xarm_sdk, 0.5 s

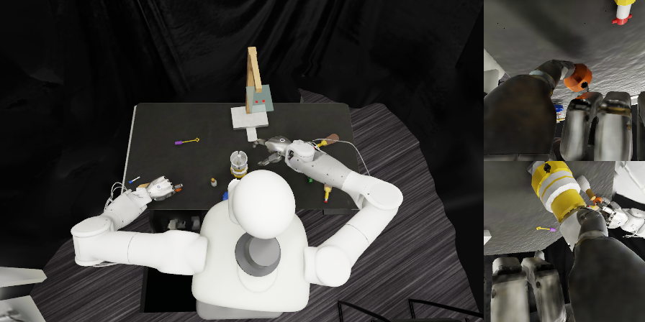R 442 -6 173, -17 53 -83, -94 -34 -3, 75, tips -52 -59 203, -49 -145 202, -17 -80 100, 3 -81 93, 21 -87 83. L 286 373 32, 30 -26 -92, 69 -61 39, 10, tips -30 93 193, -31 113 195, -13 80 100, 8 81 93, 26 87 83. Camera 1 43 1275, 35 2 -94, 9 -100 1
right.set_servo_cartesian([442.5, -6.0, 173.3, -177.9, 33.8, -68.9])
right.set_gripper_position(674)
right.move_thumb(-51.6, -59.0, 202.6)
right.move_index(-48.6, -145.0, 202.0)
right.move_middle(-17.1, -79.9, 99.7)
right.move_ring(3.0, -81.3, 93.4)
right.move_little(21.4, -86.8, 82.8)
left.set_servo_cartesian([286.2, 372.9, 31.9, 156.8, -0.1, 48.3])
left.set_gripper_position(94)
left.move_thumb(-30.2, 93.2, 192.9)
left.move_index(-31.0, 112.5, 194.9)
left.move_middle(-12.5, 79.8, 100.3)
left.move_ring(7.6, 81.2, 93.4)
left.move_little(25.6, 87.0, 82.5)

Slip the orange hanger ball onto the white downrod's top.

right.set_servo_cartesian([442.5, -6.0, 173.3, -177.9, 33.7, -69.0])
right.set_gripper_position(700)
right.move_thumb(-51.5, -59.3, 202.7)
right.move_index(-48.4, -144.5, 202.1)
left.set_servo_cartesian([286.9, 374.0, 50.1, 156.8, -0.1, 48.5])
left.set_gripper_position(0)
left.move_thumb(-30.2, 93.0, 193.0)
left.move_index(-31.0, 112.6, 195.0)
left.move_ring(7.5, 81.2, 93.4)
